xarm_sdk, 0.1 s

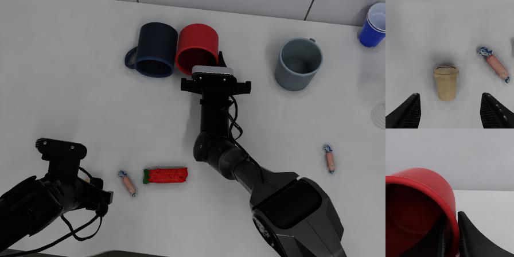R 549 -3 55, 98 8 -16, 8 -100 -1, 9. L 231 214 90, 30 -2 -95, -1 -100 2, 52. Camera 105 -9 874, 32 4 -95, 13 -99 0
right.set_servo_cartesian([549.3, -2.5, 55.5, -177.9, -80.6, 2.6])
right.set_gripper_position(77)
left.set_servo_cartesian([231.5, 213.9, 90.5, 178.8, -17.5, -0.2])
left.set_gripper_position(446)

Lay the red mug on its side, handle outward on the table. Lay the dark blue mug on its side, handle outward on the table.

right.set_servo_cartesian([550.4, -2.4, 55.2, -178.9, -82.3, 3.2])
right.set_gripper_position(0)
left.set_servo_cartesian([222.0, 220.0, 83.7, 180.4, -15.5, -0.6])
left.set_gripper_position(440)
